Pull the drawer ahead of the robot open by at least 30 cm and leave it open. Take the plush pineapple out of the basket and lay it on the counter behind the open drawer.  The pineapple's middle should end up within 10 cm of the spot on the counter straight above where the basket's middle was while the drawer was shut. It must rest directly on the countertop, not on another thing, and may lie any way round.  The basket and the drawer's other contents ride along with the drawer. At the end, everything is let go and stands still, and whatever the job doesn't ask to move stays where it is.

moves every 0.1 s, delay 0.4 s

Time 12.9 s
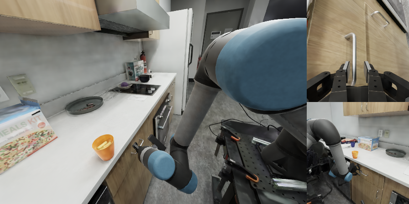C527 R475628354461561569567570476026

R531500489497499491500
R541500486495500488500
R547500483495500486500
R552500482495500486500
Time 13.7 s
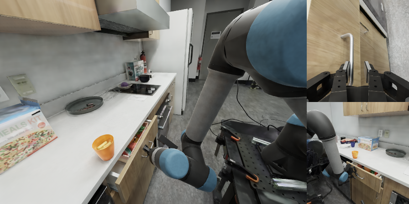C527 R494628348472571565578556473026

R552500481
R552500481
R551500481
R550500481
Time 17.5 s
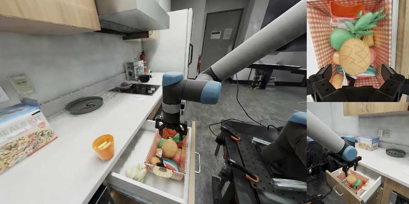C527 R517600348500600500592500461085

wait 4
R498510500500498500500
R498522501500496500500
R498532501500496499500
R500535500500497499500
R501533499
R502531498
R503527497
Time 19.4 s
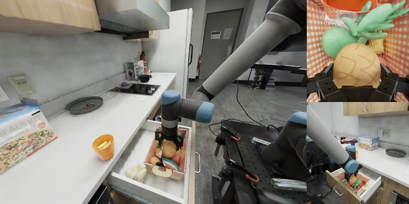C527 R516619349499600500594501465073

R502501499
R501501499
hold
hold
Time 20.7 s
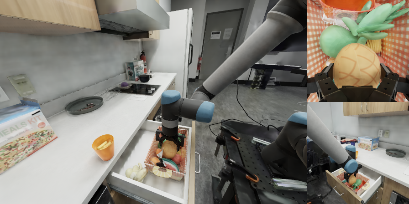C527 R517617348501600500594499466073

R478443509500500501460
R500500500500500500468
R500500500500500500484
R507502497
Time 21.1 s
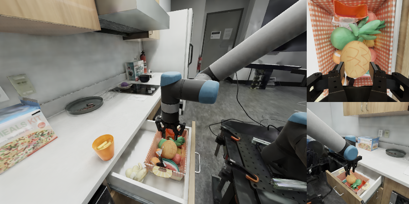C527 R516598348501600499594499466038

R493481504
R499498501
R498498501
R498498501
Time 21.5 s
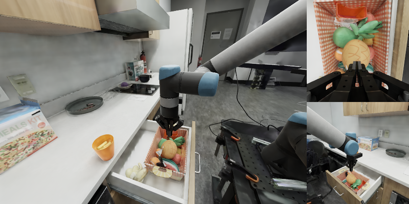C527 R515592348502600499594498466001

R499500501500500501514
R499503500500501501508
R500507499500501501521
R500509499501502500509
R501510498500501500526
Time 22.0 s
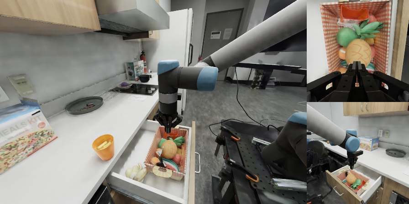C527 R514590349502600499594498466002

R501510498500502500514
R502511498500501501526
R502511498500502500514
R502511498500501500527
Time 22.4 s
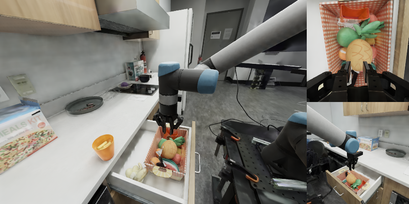C527 R514592349501600500593499464023

R502511497500502500515
R502512497500501500526
R502512497500502500514
R502510498500501500519
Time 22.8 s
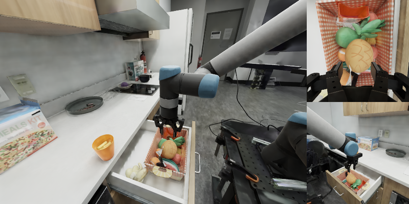C527 R514595348500600500593500463050

R502508498500501500508
R501505499500500500507
R501503499
R501502499
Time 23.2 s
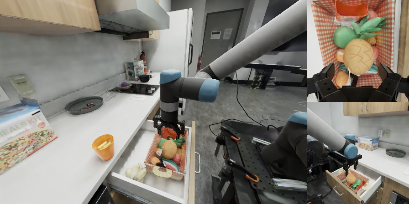C527 R515598347500600500592500461077

R501502499
R501502499
hold
hold
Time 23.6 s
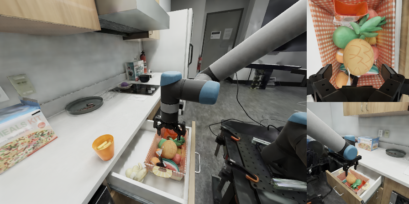C527 R515600347499600500592501460085

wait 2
R500512500500502500500
R500524500
R500534499500503500500
R500534499
R500532500
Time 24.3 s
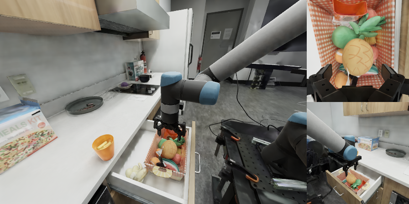C527 R515600347499600500592501460085

R500528500
R500525500
R500523500
R500514501500501500460
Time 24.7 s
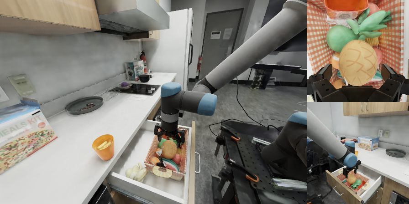C527 R515612347499600500591501458085

R500505501500501500460
R500499501500500500460
R500498501500500500460
R500498501500500500460
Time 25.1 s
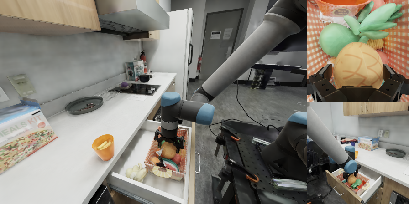C527 R515621347499600500591501458084

R500498501500500500460
R500498501500500500460
R500498501
R499498501
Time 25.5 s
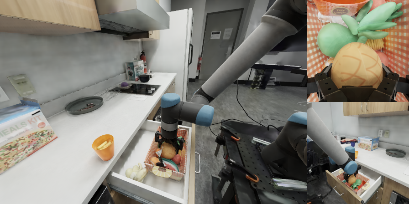C527 R515621347499600500591501458073

hold
hold
hold
R500486501
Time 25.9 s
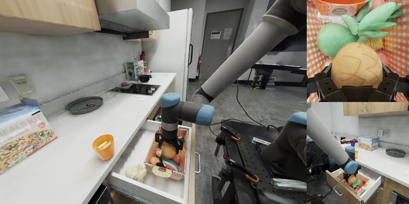C527 R515621347500600500591500458073

R500472500
R500453500
R499445500
R496439502
R492439503
R479445509
R467452513
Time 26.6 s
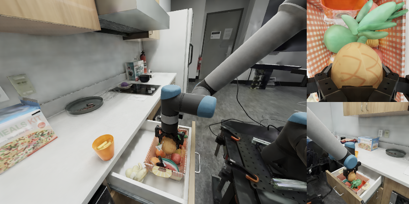C527 R515610347500600500590500457073

R460464516
R461472515
R476487509
R490497502
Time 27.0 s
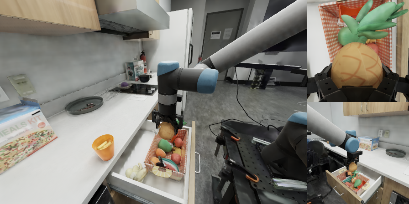C527 R511588349500600500590501457073

R500503498
R500502498
R500502498
R500502498
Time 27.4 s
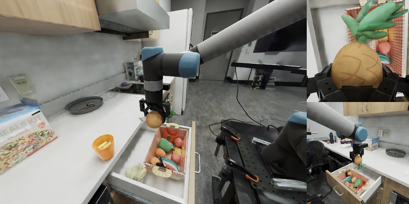C527 R499579354499600500590501457073

R500502499
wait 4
R485500506
R469500512
R453499519
R449498521
R446498523
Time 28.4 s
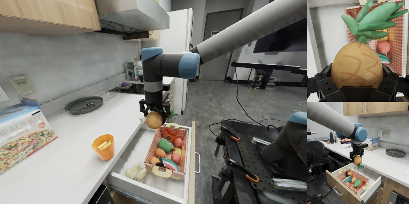C527 R499579354499600500590501457073

R445498523
R445498523
R445497522
R446498522
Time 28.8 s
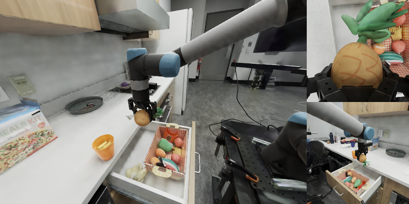C527 R483579360500600500591501457073

R446499522
R449505521
R452510520
R468520514
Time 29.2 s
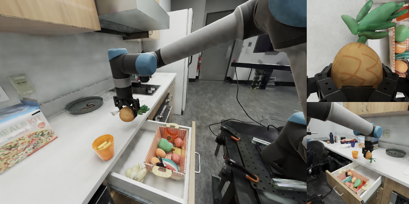C527 R462578369500600500591501457073

R482526508
R495526502
R498522501
R500512500
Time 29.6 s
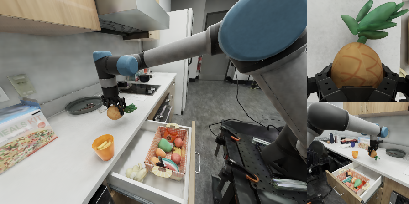C527 R444581376499600500591501457073

R500506500
hold
hold
R500501500500500500514
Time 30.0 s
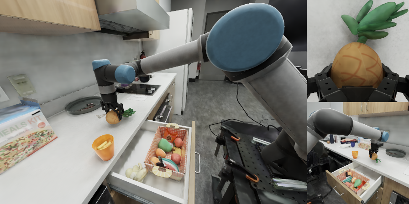C527 R442589377499600500591501457073

R500502500500500500512
R500493500500500500512
R500484500500500500506
R500466500
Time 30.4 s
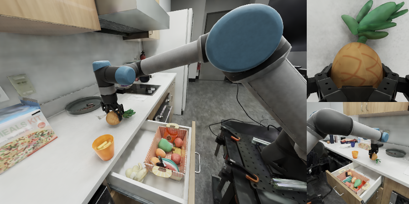C527 R442590377499600500591501457073

R501452500
R508443498
R514443495
R518452494
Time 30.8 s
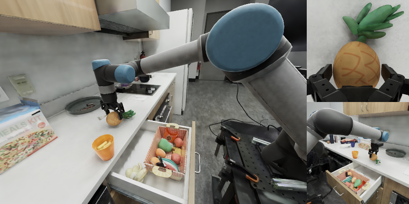C527 R442588377500600500591500457085

R518462495
R512477498
R506487500
R502495502
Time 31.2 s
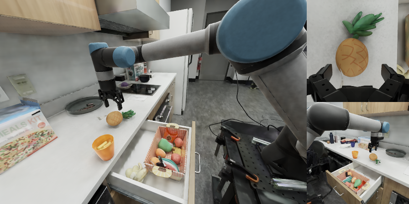C527 R445570376500600500591500458085

R502495502
R501494502
R501494502
R501496502
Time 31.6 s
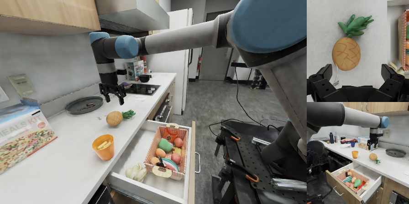C527 R448564374500600500591500458085

R500498501
hold
hold
hold
hold
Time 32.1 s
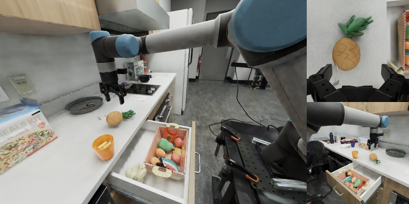C527 R449563375500600500591500458085

hold
hold
hold
hold
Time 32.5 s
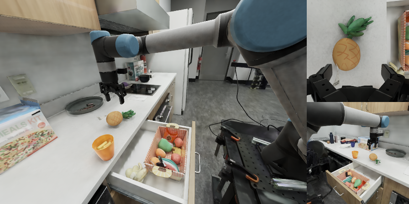C527 R449563375499600500591501458085

hold
hold
hold
hold
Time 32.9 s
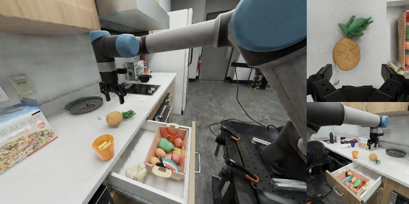C527 R449563375499600500591501457085

hold
hold
hold
hold
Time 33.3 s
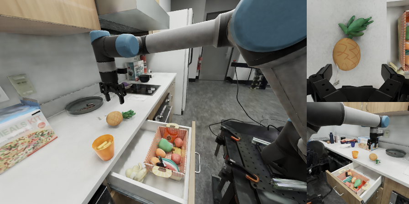C527 R449563375499600500591501457085

done
